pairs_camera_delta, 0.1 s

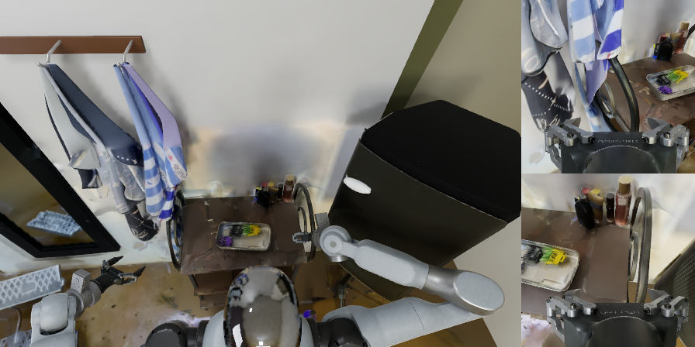R 186 253 1114, -15 14 98, 98 -13 17, 102. L -476 331 1004, 28 -19 94, 93 30 -22, 102. Camera 1235, 3 -65 -76

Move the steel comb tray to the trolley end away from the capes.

L: position x=+7 y=-2 z=+3 rotation rx=-0.4 ry=+0.2 rz=-0.4
